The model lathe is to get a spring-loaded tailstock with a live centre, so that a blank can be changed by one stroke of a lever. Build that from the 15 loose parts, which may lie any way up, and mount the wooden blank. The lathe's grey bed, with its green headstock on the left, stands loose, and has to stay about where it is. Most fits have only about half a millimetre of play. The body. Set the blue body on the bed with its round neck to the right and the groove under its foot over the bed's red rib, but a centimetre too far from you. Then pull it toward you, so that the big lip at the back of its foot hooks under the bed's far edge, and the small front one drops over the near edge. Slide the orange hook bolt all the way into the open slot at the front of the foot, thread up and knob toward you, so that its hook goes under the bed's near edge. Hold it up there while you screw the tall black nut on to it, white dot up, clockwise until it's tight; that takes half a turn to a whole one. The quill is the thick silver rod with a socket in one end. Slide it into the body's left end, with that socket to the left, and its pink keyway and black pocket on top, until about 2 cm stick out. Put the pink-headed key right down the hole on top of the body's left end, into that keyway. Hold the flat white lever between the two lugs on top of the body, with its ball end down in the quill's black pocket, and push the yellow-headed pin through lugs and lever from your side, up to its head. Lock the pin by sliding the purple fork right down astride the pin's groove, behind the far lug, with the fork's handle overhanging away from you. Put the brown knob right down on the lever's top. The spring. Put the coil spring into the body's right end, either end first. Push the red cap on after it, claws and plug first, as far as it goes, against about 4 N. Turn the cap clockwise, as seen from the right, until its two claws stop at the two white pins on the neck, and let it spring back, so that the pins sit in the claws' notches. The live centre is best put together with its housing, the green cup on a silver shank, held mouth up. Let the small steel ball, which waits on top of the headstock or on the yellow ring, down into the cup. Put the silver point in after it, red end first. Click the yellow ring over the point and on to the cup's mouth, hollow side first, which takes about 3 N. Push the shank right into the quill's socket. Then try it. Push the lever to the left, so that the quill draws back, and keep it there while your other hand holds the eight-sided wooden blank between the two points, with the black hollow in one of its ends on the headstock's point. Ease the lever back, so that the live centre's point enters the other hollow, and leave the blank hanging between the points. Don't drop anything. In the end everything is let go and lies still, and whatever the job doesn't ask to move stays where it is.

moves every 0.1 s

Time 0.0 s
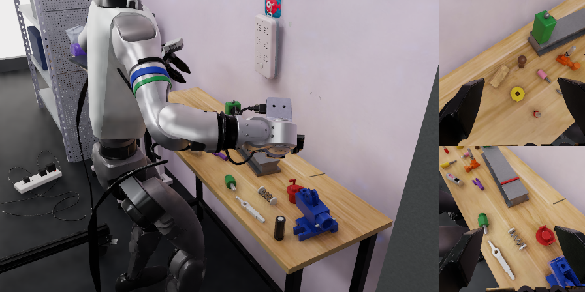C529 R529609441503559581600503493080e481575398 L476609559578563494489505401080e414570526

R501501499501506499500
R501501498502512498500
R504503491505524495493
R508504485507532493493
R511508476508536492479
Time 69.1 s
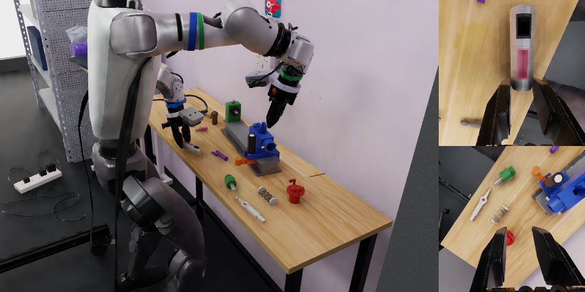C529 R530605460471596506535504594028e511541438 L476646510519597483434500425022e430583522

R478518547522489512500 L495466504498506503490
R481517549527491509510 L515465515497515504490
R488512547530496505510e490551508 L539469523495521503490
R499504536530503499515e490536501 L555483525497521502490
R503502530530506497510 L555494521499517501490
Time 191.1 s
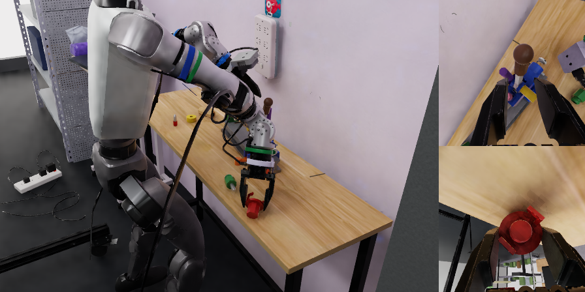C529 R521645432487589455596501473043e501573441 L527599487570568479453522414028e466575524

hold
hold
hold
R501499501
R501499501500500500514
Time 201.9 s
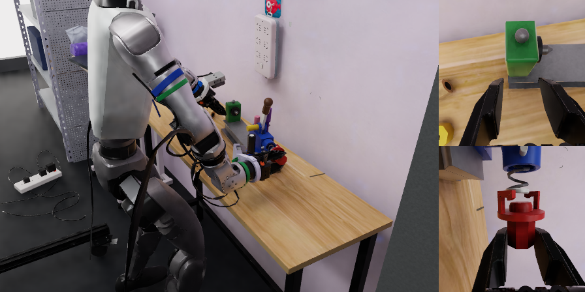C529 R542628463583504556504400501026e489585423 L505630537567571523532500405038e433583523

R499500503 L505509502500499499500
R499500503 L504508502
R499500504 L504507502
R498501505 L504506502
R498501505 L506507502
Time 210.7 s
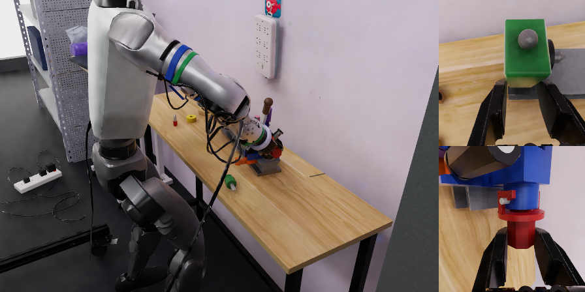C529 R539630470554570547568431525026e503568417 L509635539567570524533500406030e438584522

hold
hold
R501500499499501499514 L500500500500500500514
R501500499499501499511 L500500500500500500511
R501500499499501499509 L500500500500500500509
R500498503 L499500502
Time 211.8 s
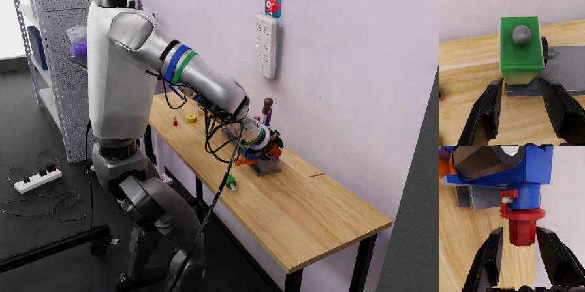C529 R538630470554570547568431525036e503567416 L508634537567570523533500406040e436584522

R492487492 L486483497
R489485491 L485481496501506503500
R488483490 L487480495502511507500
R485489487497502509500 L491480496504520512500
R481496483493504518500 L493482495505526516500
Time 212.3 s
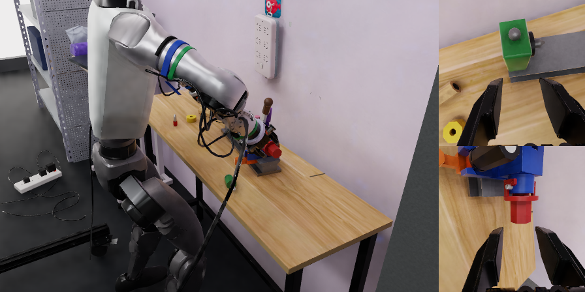C529 R533624464550574544572436526036e503563411 L503626537564575516517507402040e433578528

R469507480490506527500 L498481497507531519500
R457515476489507532500 L499482495507533521500
R449523479489507535500 L501482498507533523491
R447525482490507536500 L502484501508532523491
R457525492492506533500 L503487507509529523490
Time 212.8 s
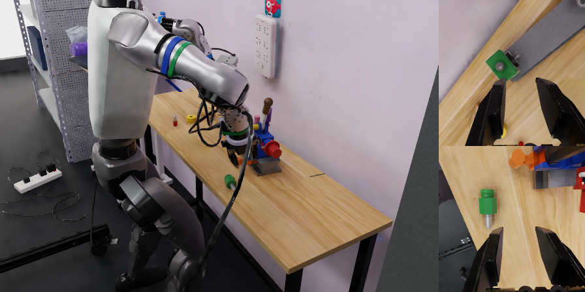C529 R517630457517594530593475526036e503560410 L507616534548588498468515407032e445564539

R468524497493506529500 L502491510510527522495
R483521501496504518500 L504494513510527522493
R493519501497503508500 L506495515510527521495
R497513499498501503500 L508500517510527521500
R497508498 L508504517509528521500
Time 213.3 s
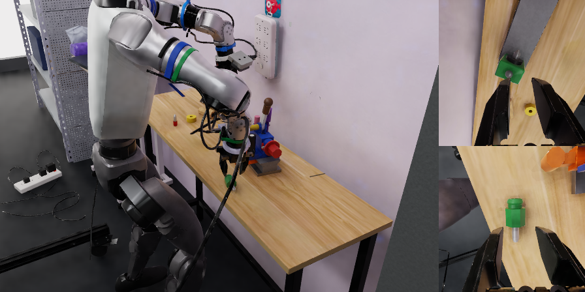C529 R509639458495597525598499522036e504565415 L512612535514599494423507437023e464552538

R499503496 L505510517508522517500
R497502497 L503513518507516512500
R497502497 L501514514504507506500
R497502497 L504511511503502501500
R498501498 L504504509
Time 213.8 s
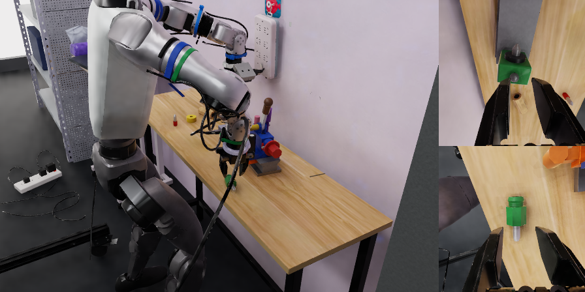C529 R509639458495597524598500522036e504565415 L512619537499600498412498453023e472554532

L503500507
L503497507
L503497507
L503496506
L503496506
L503497504
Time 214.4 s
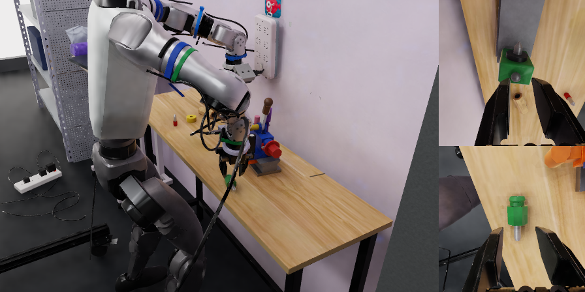C529 R509639458495597524598500522036e504565415 L512619539499600499412499453023e472555532

L503497504
L502497502
L502498500
hold
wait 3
R500507501
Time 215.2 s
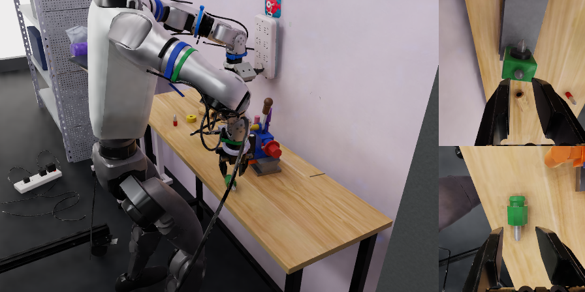C529 R508639458494597524598500522036e504565415 L513619539500600500412500452023e472555532

R499514502501499500500
R500519504
R501518505
R501515505
R501512503
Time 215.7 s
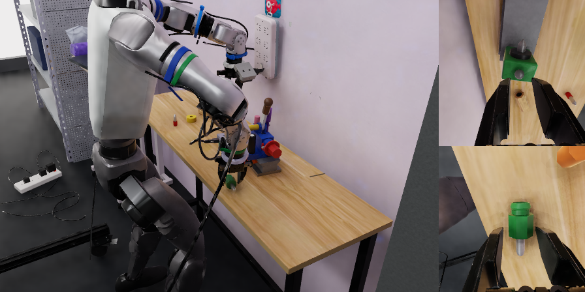C529 R508646459494597525597500522036e502569417 L513619539500600500412500452023e472555532

R501508502
R501506502
R500503501500500500495
R499502501500500500495
hold
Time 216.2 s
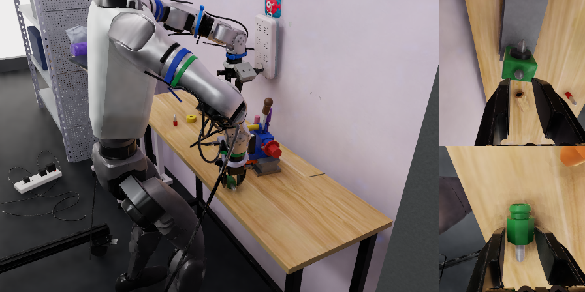C529 R508648459494597525598500522032e502571418 L513619539500600500412500452023e472555532

hold
hold
hold
R500501501500500500468
R500501501500500500468
R500500500500500500475
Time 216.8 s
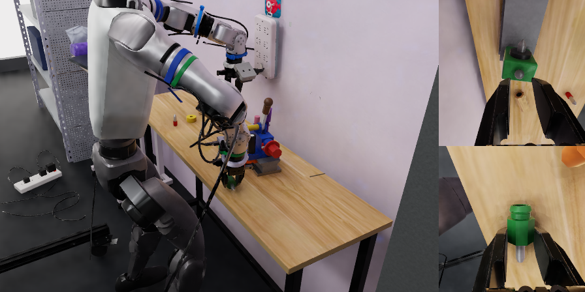C529 R508648459494597525597500522026e502571418 L513619539500600500412500452023e472555532

R500500500500500500475
R500500500500500500475
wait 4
R500496500
R500492500
R500481501502501502490
R501472503505501503490
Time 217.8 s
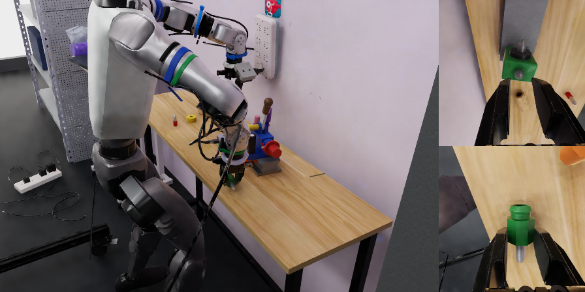C529 R508645458494597525598501522026e502569416 L513619539500600500412500452023e472555532

R501470506513503509490
R498473509521504515490
R501473514528506518490
R503470516532506518490
R507465520536507515490
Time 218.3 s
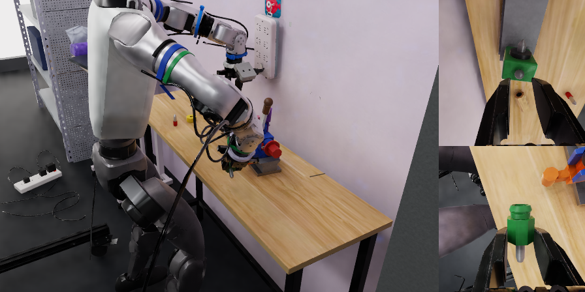C529 R507634461476580554597518518026e500566408 L513619539500600500412500452023e472555532

R510461521538508512490
R513459522540508506490
R515458521541509501490
R514461520541509494490
R515463518539510489490
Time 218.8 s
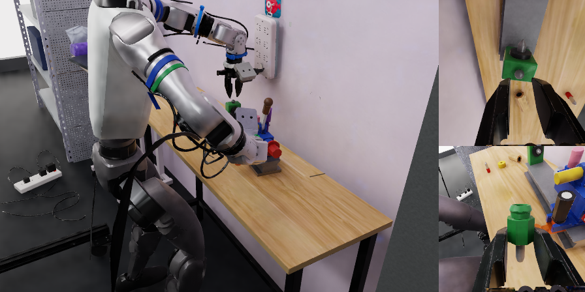C529 R509621469479537591597515516026e493573406 L513619539500600500412500452023e472555532

R514471512532509485490
R513478507526508483490
R510487502517506485490
R507492499511505488490
R505495497505503493490
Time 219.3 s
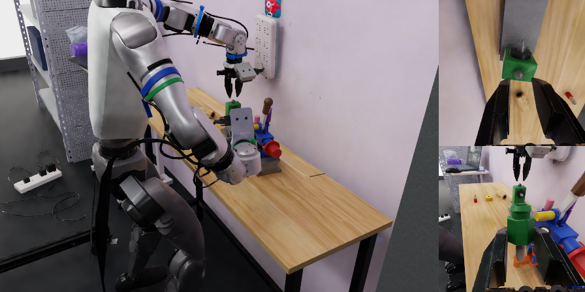C529 R512614472492511599599492509026e488581411 L513619539500600500412500452023e472555532

R503497498503502497490
R501498499
R501499499
R501499499
R502498499
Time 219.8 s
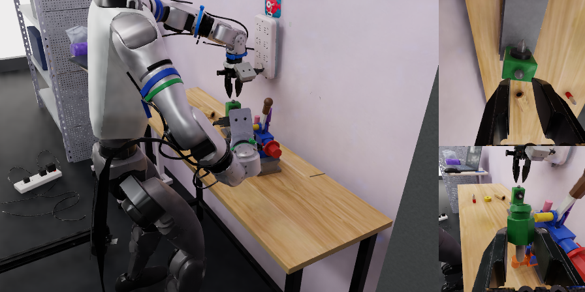C529 R512614472492509599599490509026e488582411 L513619539500600500412500452023e472555532

R502499500
hold
hold
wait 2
L500503500
L500506501
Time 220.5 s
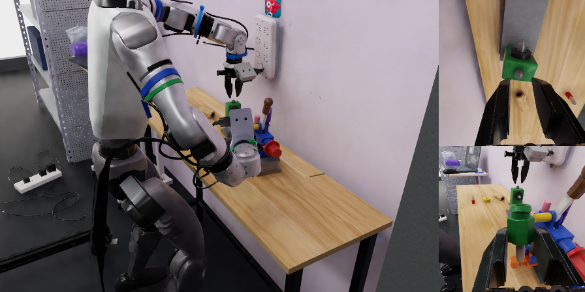C529 R512614471493509599599490508026e488582411 L513619539500600500412500452023e472555532

L499506501
L498508500
L498510500
L498509501
L498509500
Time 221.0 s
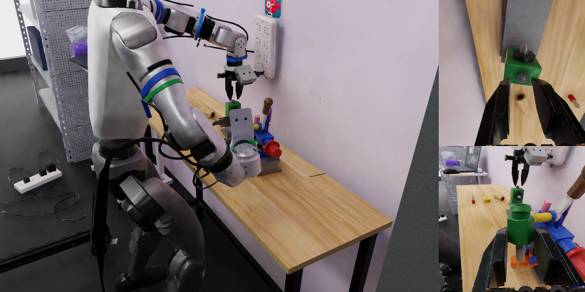C529 R512614472493509599599490508026e488582411 L513621540501600500412501452023e473556531

L497509500
L497508499
L497505500
L498504500
L498503499
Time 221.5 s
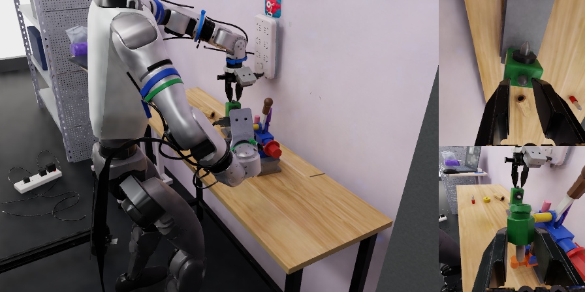C529 R512614471493509599599490508026e488582411 L513622540501600500412501452023e473557530

L498503499
L497503499
L498503500
L499502499
hold
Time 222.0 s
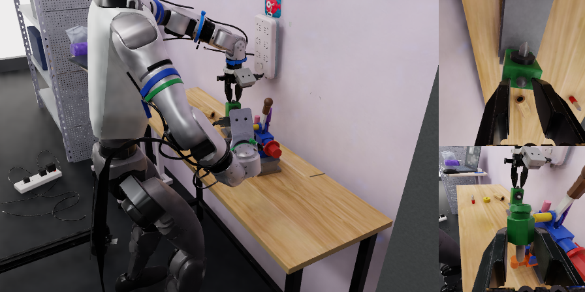C529 R512614471493509599599490508026e488582411 L513623540500600500412500452023e473557530

hold
L499500500501501500477
L500500500500501500477
L500500500500500500490
L500500500500500500490
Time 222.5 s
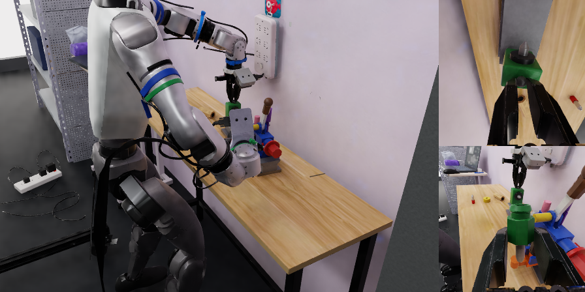C529 R512614471493509599599490508026e488582411 L513623540500600500412500453011e473557530

L500500500500500500490
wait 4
L500496500
L500491500
L501482497498502500490
L502474496496502499490
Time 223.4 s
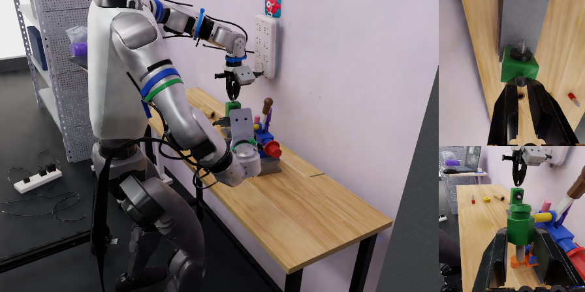C529 R512614471493509599599490508026e488582411 L513620540500600500411500454011e472556532

L503478480488507498490
L504485464480511497490
L505487447475514495490
L503486440475514495490
L501483434476512494490
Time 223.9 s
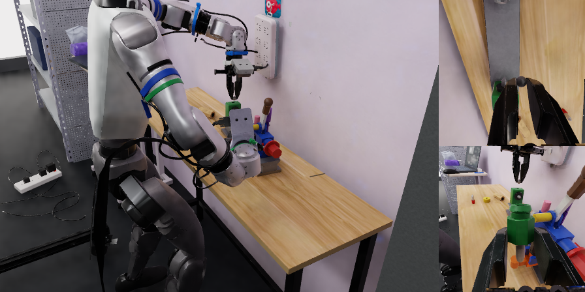C529 R512614471493509599599490508026e488582411 L513615526501597476406493467011e470554534

L500481429476512494490
L499479428476510493490
L499478427476509492490
L499477425475508491490
L500475424474508490490e500521492
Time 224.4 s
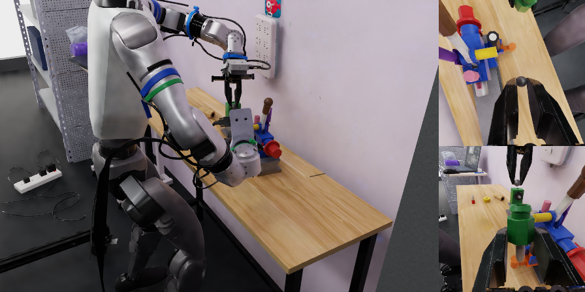C529 R512614471493509599599490508026e488582411 L511608493503582442401494486011e468557534

L501475430471507487490e496527491
L503475437468506484490
L506480463473504483490
L506485481477503484490
L507495495486501490490
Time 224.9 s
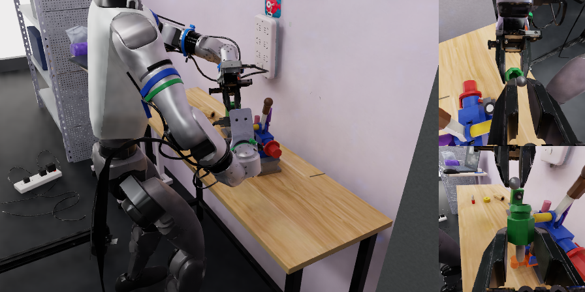C529 R512614471493509599599490508026e488582411 L511603474510554416401506492011e466568530

L506502494493501493490
L504501495497501497490
L501499497
L500497498
L499497497
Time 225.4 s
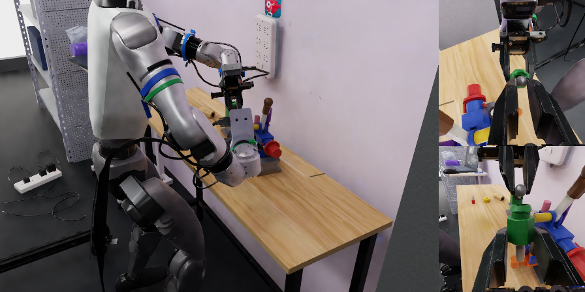C529 R512614471493509599599490508026e488582411 L512605473512551415401510492011e465570529

L500497497
L499496497
L500497498
L500497499
L500497499
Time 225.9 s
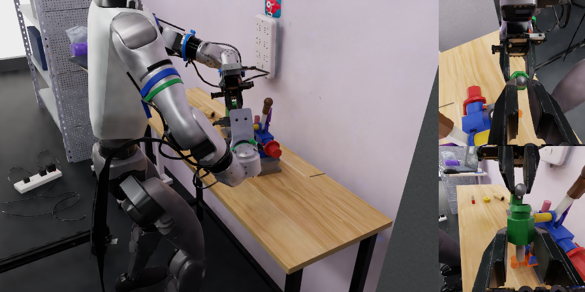C529 R512614471493509599599490508026e488582411 L512604473511550414401510493011e466570529

L500498499
hold
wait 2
L501503500
L501505498
L501507497
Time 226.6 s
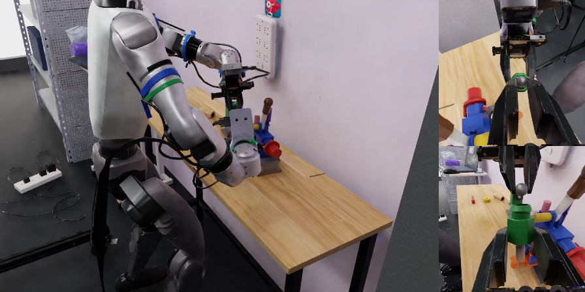C529 R512614471493509599599490508026e488582411 L512604472511549413401510492011e466570528

L500508497
L500507498
L500505499
L500504500
L500503500
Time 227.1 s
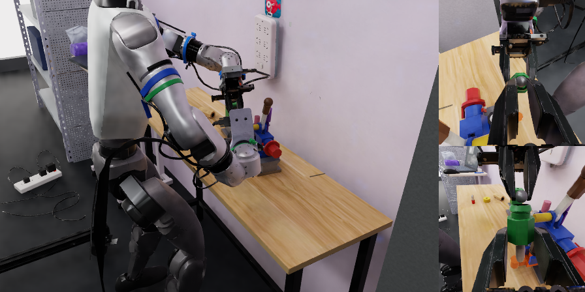C529 R512614472493509599599490508026e488582411 L512605471511549413401510492011e466571527

L500503500
L499502499
hold
hold
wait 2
L500500500500500500514
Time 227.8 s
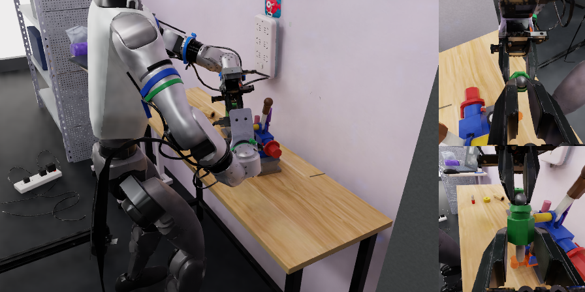C529 R512614472493509599599490508026e488582411 L512606471511549414401510493012e466571527

L500500500500500500509
L500500500500500500507
hold
hold
hold
L500495503
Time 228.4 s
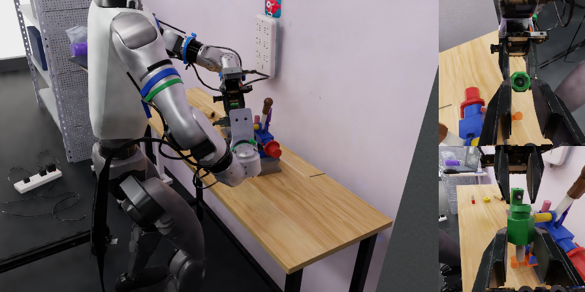C529 R512614471493509599599490508026e488582411 L512606471511549414401510493020e465571528

L500490506
L499482511499495500500
L499475515499489500500
L494477518498480500500
L488484519497473501500
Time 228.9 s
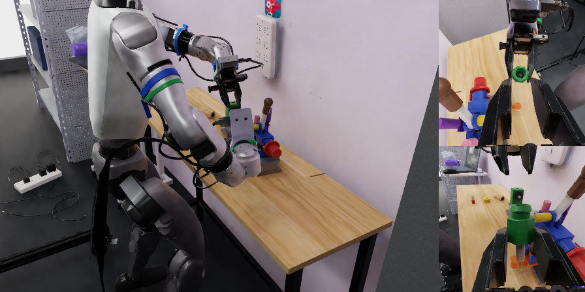C529 R512614472493509599599490508026e488582411 L510601478525550417403510477020e458567534

L479492526497467501500
L473496532497465500500
L468502536498467499500
L468503535498470497500
L467506536498472496500
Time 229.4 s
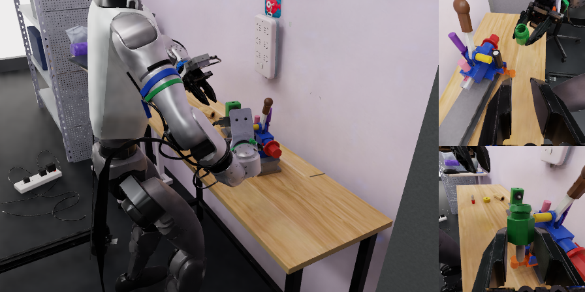C529 R512614472493509599599490508026e488582411 L496604494561550438427505432020e431561539

L466509539498472496500e452480491
L464514543499472496500e458484486
L462518548501471497500
L460522550501471497500
L457526549501471498500
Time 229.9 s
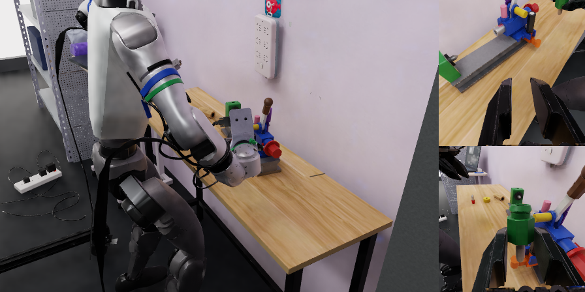C529 R512614472493509599599490508026e488582411 L480612511581548466460503408020e414555534

L456530550500470500500
L452533550500469502500
L452536551499466503500
L452537551499463504500
L459536547498462505500
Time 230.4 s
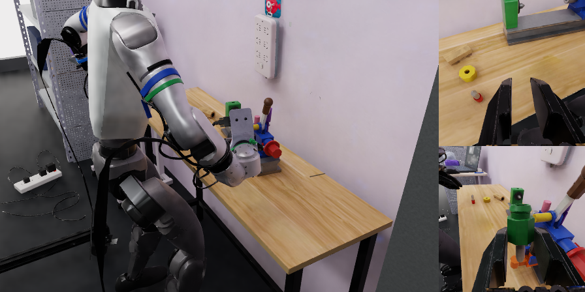C529 R512614472493509599599490508026e488582411 L463626534588546514515501401020e406566522

L466534543498461505500
L479528533498465504500e502520479
L487524525498469505500
L496518517499482505500
L501515512499492505500
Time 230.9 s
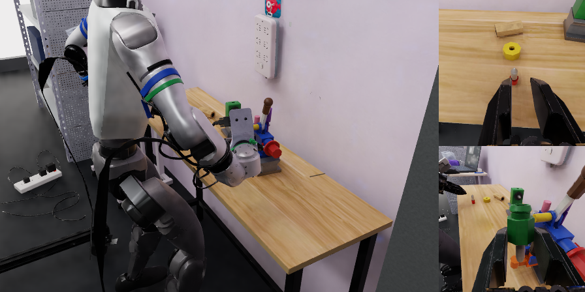C529 R512614472493509599599490508026e488582411 L461635547574547548555499416020e408575515

L498511505499498504500
L491510501499499504500
L490507498499500504500
L491505498499500503500
L492503498
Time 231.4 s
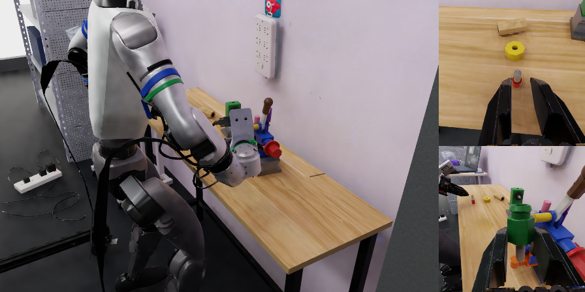C529 R512614472493509599599490508026e488582411 L462637548573548549556500417020e410576515

L492503498
L493503498
L496503498
L497502499
L498501499
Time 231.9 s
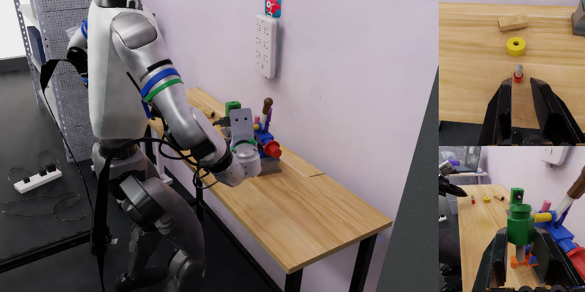C529 R512614472493509599599490508026e488582411 L460638548572549549556500417020e410576515

hold
hold
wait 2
L505504504
L510508508
L512511510
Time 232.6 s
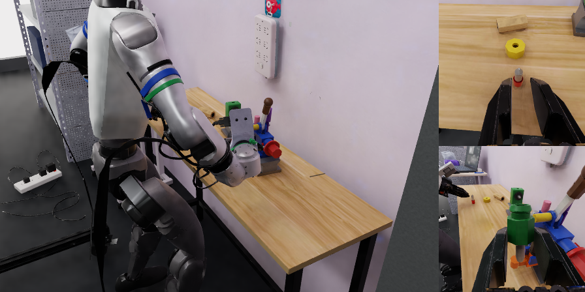C529 R512614472493509599599490508026e488582411 L463639549573549548555501417020e412577515

L511511509
L508509508
L507507507
L504505505
L504504504
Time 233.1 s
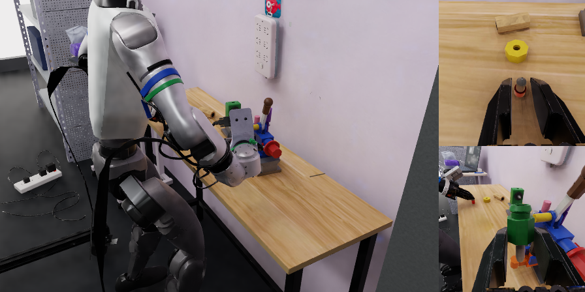C529 R512614472493509599599490508026e488582411 L466642552572550548555501417020e416580516

L502502502499499500495
L501501502499499500495
L502500501
L501499502
L501499502
L502499502
